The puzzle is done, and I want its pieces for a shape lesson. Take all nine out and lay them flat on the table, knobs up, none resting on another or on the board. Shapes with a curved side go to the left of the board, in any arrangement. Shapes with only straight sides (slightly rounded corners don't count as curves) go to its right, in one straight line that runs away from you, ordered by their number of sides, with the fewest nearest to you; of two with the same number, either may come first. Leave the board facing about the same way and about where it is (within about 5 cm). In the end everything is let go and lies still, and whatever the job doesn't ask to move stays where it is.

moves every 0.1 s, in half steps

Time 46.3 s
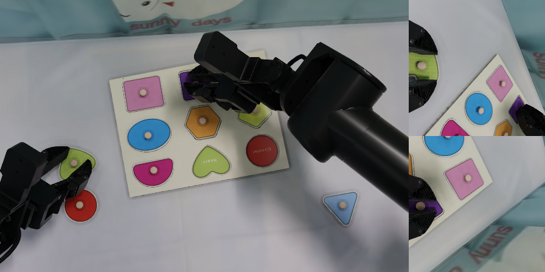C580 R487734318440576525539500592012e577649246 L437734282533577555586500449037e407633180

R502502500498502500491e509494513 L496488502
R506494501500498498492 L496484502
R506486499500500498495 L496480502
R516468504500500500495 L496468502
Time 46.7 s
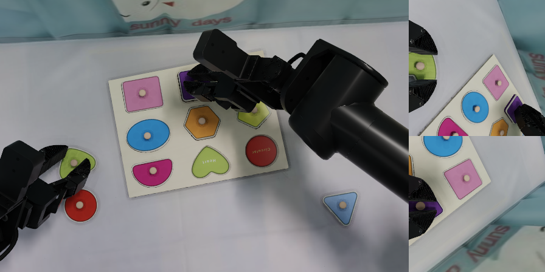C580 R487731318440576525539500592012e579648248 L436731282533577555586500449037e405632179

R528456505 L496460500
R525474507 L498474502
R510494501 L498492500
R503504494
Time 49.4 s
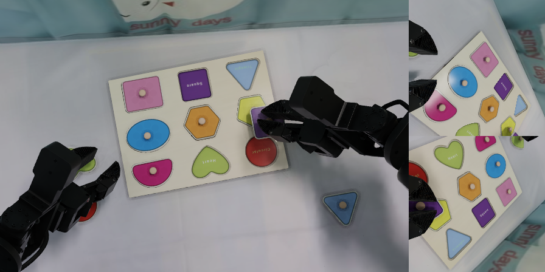C580 R521727299441576526540500592012e611638228 L451727280534577554584500446037e407633178

R559500458 L538498500500504498500
R561502458 L538498500
R561500458 L538500500502504500500
R561502458 L540500498
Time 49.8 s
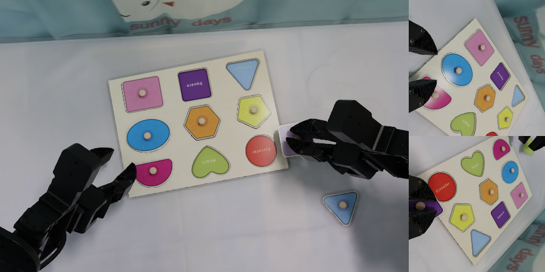C580 R532727292441576526540500591012e619631223 L457727280535577553583500444037e409634178

R559504458500502498490 L541502496500504498500
R559508460 L542502499
R551508461 L538502498500504500500
R537508474 L528500499
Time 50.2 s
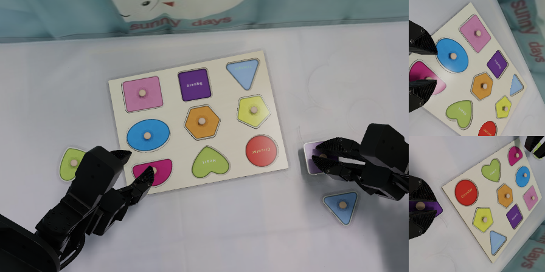C580 R544728283442577527541500591012e625623218 L465728279537577552582500442037e412637179

R528512481 L522502502
R524514487 L522506502
R524518487 L520506500500502500500
R519514490e498500486 L516506500
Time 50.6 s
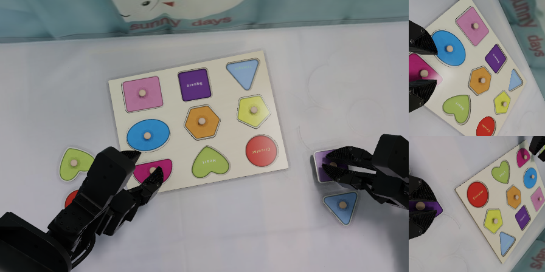C580 R548730281442577527541500591012e626621217 L469728279537577552581500442037e413638179

R513508491 L512502501
R507508495 L510504499
R504510498 L508506501
R502512498 L510506501
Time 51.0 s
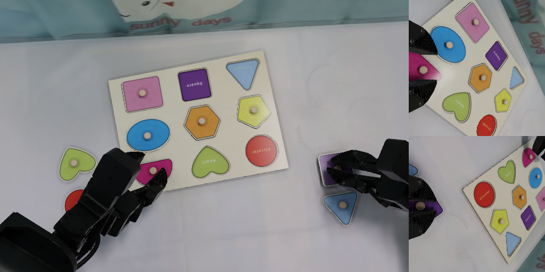C580 R550733279442577527541500591012e626622215 L470730278537577551581500442037e415639180

R500512498 L510506503
R500512496 L510506503502502498500
R500508498 L506504503
L504502500
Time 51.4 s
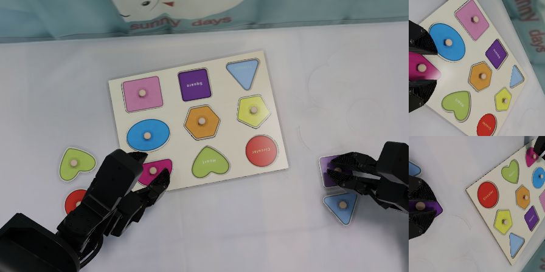C580 R551735279442577527541500591012e625623215 L471731279538577552581500441037e415639180

hold
L504500502
L504500502
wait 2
R500500500500500500527 L502510500500500500492
R500500500500500500527 L502522498500500500492
R500500500500500500522 L502518498500500500484
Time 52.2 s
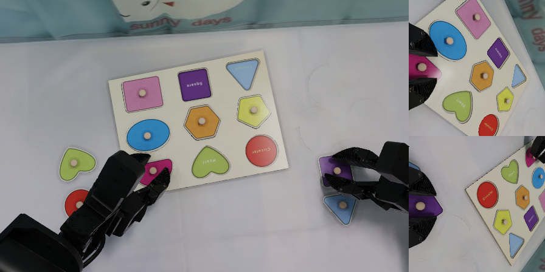C580 R551735279442577527541499591032e625623215 L472733279538577552581500441029e416640180

R500500500500500500509 L500510498500500500484
R500498500 L500502502500500500484
R500494500 L500502500500500500486
R500490500 L502500500500500500489
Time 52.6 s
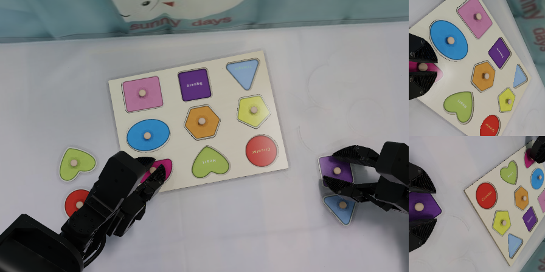C580 R550734279442577527541500591037e625623215 L472734279538576552581500441012e416640181

R504490500 L502500500500500500491
R504486500 L500492500500500500495
R502482500 L500482500500500500495
R502470500 L488466497500500500495
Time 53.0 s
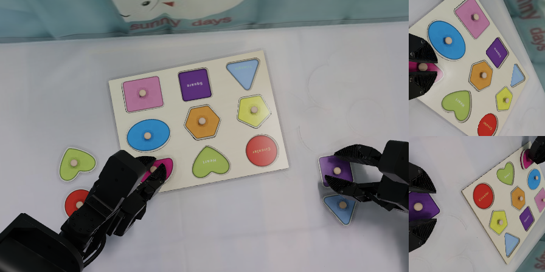C580 R550731279442577527541500591037e627621215 L472731279538576552581500441012e416640180

R502462500 L474456495
R502476500 L480472498
R502492500 L492490497
L498500496
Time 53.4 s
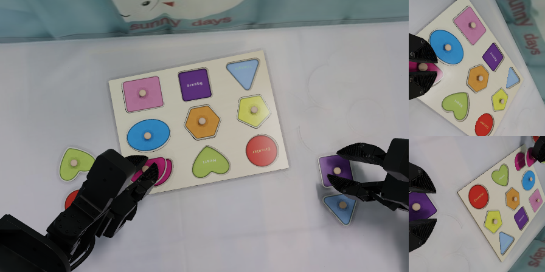C580 R550727279442577527541500591037e629618216 L469727278538576552581500441012e413637179

hold
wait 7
R473500511 L491500505
R443500522500498502500 L481500512
R424494528501494506500 L474500517500498500490
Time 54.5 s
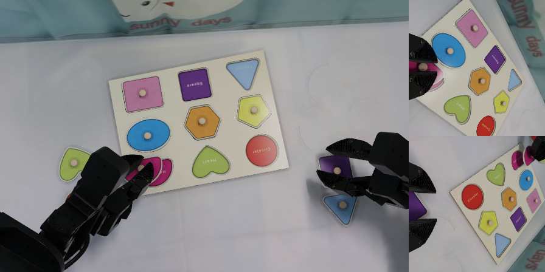C580 R544727281441577526540500592037e626622217 L467727279538577551581499441012e412637179

R428496530502494504500 L473498521
R428498530 L473498521500498500490
R428496528502496502500 L473498521
R426494528502494504500 L474498519502496502490
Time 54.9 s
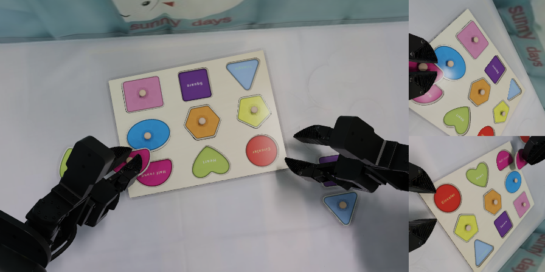C580 R531727287440576524537500593037e619631220 L462727282537577552582499442012e411637181

R428496530502494502500 L474498519
R430498528502496502500 L476500519
R428498528502496504500 L473500521
R429500526502494502500 L472498521500498500490
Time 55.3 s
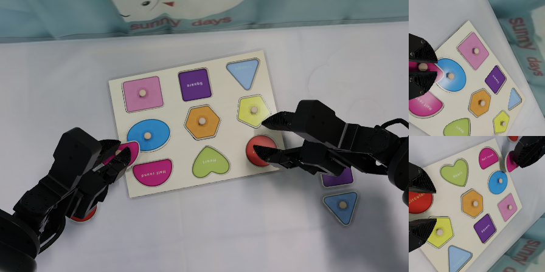C580 R517727292438575523534500594037e610638226 L457727286537577552582499443012e410637183

R431498526502494502500 L472498521
R428496528 L469498523502496500490
R430498528500496502500 L469498523
R429498526502494502500 L472498521
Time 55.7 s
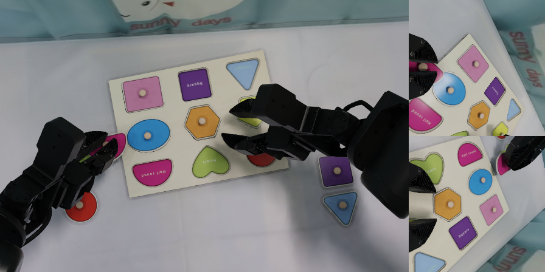C580 R505727297436574521532500595037e602643231 L452727289536577553583499445012e409636184

R430498528502494502500 L471498523500498500490
R429498526500494502500 L469498523
R430498528 L469498523502496500490
R431498526502494502500 L467500523
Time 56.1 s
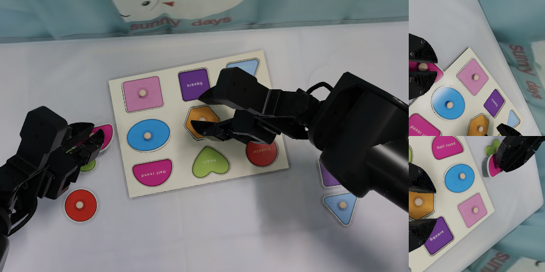C580 R491727302435574520529500596037e591647238 L446727293535577554584499446012e408636186

R429498526502494502500 L469504523500496500490
R432498529502496502500 L467504525
R431498526500494502500 L469508525
R437502525 L471510523502498500490
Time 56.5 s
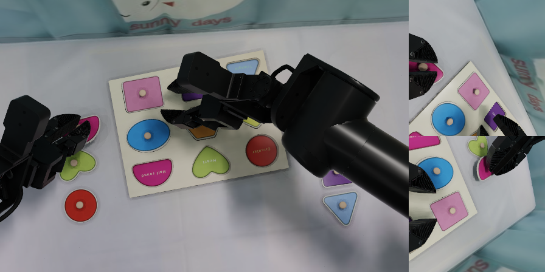C580 R476727308433573517525501597037e578649245 L439728297534577554585499448012e407637190

R443500524502496500500 L476512519
R462500514 L487508513
R471502511502496502500 L491510511500498500490
R473506509 L493512509
